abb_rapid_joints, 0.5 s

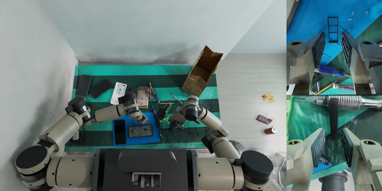R joints 136 -95 38 90 61 -114 -70, 243 -178 33, -30 20 -93, -58 -81 1, 23. L joints -140 -110 -20 67 -35 -90 -28, 300 4 22, 16 -15 -98, 71 71 0, 22. Camera 72 13 1226, 30 0 -95, 2 -100 1
T_ROB_R: MoveAbsJ [136.3,-95.1,38.3,89.7,60.5,-114.2,-70.0], vmax, fine, tool0;
T_ROB_R: g_MoveTo 23.1;
T_ROB_L: MoveAbsJ [-140.5,-109.6,-20.5,66.9,-35.0,-90.1,-28.5], vmax, fine, tool0;
T_ROB_L: g_MoveTo 22.4;

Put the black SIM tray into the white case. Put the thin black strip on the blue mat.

T_ROB_R: MoveAbsJ [135.9,-94.9,37.8,89.1,60.0,-113.4,-70.7], vmax, fine, tool0;
T_ROB_R: g_MoveTo 22.0;
T_ROB_L: MoveAbsJ [-140.2,-109.6,-20.3,66.6,-34.8,-89.8,-28.4], vmax, fine, tool0;
T_ROB_L: g_MoveTo 21.5;
